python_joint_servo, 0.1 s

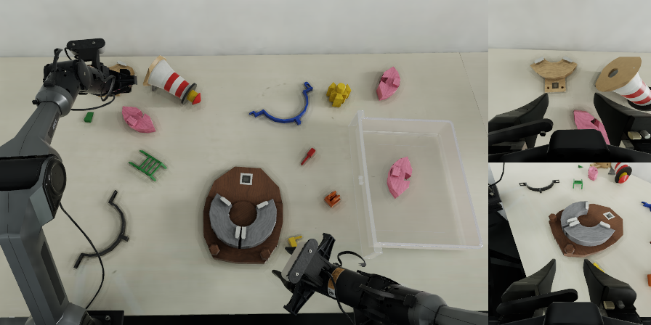R joints 57 70 -5 -6 -16 5, 134 -96 66, 38 59 -71, 84 -54 0, 47. L joints 3 130 -104 -6 35 5, 573 313 89, 55 -3 -84, 1 -100 4, 79. Camera 9 -10 834, 42 -1 -91, -1 -100 0
right.servo_j([0.987, 1.220, -0.093, -0.106, -0.284, 0.081])
right.gripper.move(0.047)
left.servo_j([0.058, 2.265, -1.810, -0.102, 0.614, 0.093])
left.gripper.move(0.079)

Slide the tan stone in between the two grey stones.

right.gripper.move(0.046)
left.servo_j([0.087, 2.306, -1.855, -0.065, 0.639, 0.075])
